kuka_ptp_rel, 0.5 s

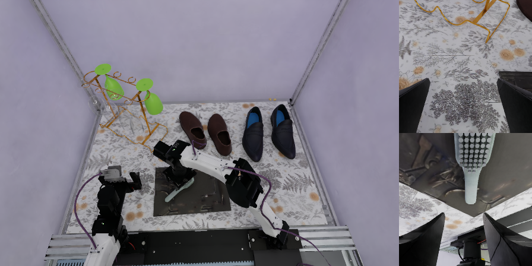R joints 57 129 113 -71 -1 104, 220 99 89, 3 5 -100, -73 -68 -5, 51. L joints -2 24 2 9 -2 -6, 259 301 112, 98 1 -20, 3 -100 8, 91. Camera -123 -7 973, 56 -1 -83, -2 -100 0

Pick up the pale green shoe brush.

R: PTP_REL {A1 0.03, A2 0.17, A3 -1.71, A4 1.57, A5 0.07, A6 -0.09}
R: GRIP(50.5)
